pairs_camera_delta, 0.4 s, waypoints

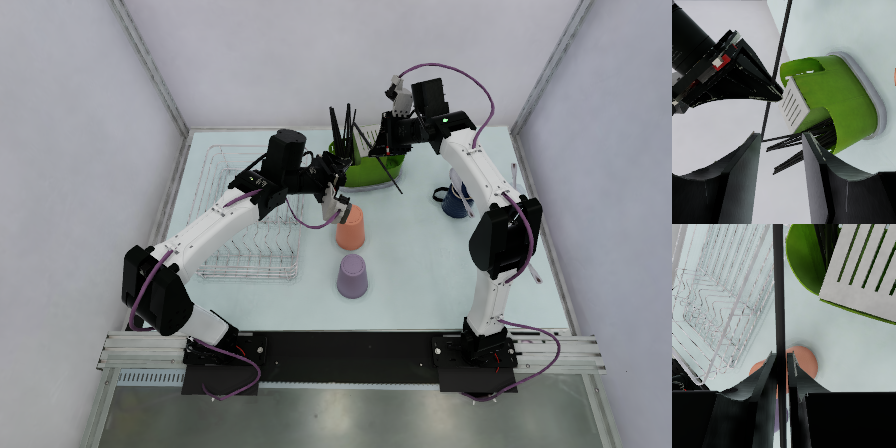R 96 -185 933, -66 -7 74, 75 -14 65, 6. L 22 -124 852, 85 -7 52, -31 72 62, 33. Camera 960, -2 -50 -86

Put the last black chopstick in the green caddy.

R: position x=-59 y=+10 z=+0 rotation rx=-24.2 ry=-6.6 rz=+12.9 grip=-6 | L: position x=+1 y=+10 z=+5 rotation rx=-1.6 ry=-1.1 rz=+1.5 grip=+1
